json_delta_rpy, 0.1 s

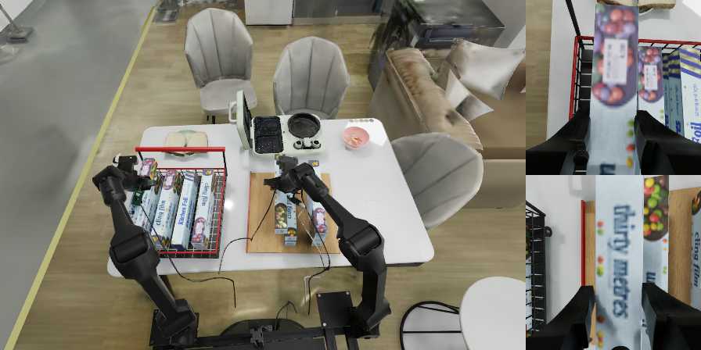R 422 -44 182, 35 24 -91, 0 -97 -25, 43. L 449 469 199, 47 -4 -88, -6 -100 1, 37. Camera -118 30 1055, 57 -1 -82, -4 -100 -1

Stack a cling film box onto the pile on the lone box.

{"right": {"position": {"x": 0.7, "y": -8.5, "z": -1.2}, "rotation": {"roll": -0.2, "pitch": 0.1, "yaw": 0.3}, "grip": 0.26}, "left": {"rotation": {"roll": -0.1, "pitch": 0.0, "yaw": 0.0}, "grip": 0.27}}
